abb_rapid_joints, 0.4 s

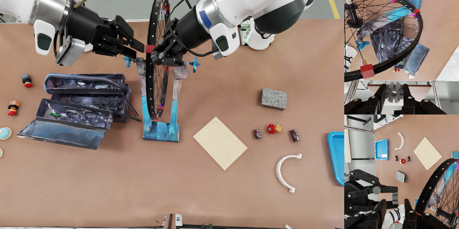R joints 22 5 5 -79 43 105 24, 509 -77 614, -1 74 -68, 0 -68 -74, 34. L joints -39 15 0 -71 -34 111 -123, 500 -22 577, 0 -67 -74, 100 1 0, 31. Camera 842 25 1062, -33 -2 -94, 0 100 -1
T_ROB_R: MoveAbsJ [22.5,5.2,4.6,-79.2,42.6,105.3,23.7], vmax, fine, tool0;
T_ROB_R: g_MoveTo 33.5;
T_ROB_L: MoveAbsJ [-38.6,14.8,-0.2,-71.2,-34.5,111.1,-122.9], vmax, fine, tool0;
T_ROB_L: g_MoveTo 31.1;

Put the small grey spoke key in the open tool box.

T_ROB_R: MoveAbsJ [23.3,4.3,3.9,-80.8,43.3,106.3,22.5], vmax, fine, tool0;
T_ROB_R: g_MoveTo 33.8;
T_ROB_L: MoveAbsJ [-38.3,15.4,-0.6,-70.3,-34.1,111.2,-123.2], vmax, fine, tool0;
T_ROB_L: g_MoveTo 0.3;
